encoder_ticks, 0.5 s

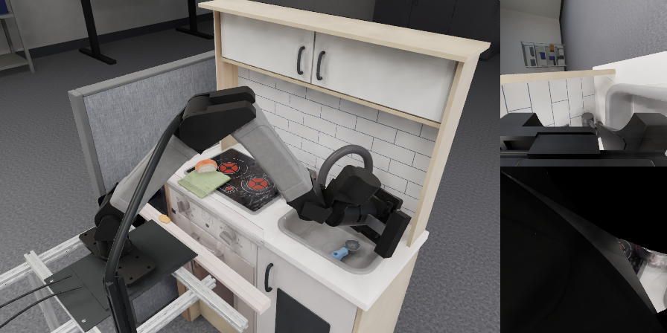R joints -46 132 78 28 -29 75, 477 -325 125, 89 -22 -39, -38 7 -92, 58. Camera -245 -619 682, 61 58 -54, 69 -73 0
1521,3555,2937,2362,1714,2899,58

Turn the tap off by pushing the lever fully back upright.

1522,3548,2915,2448,1705,2935,58
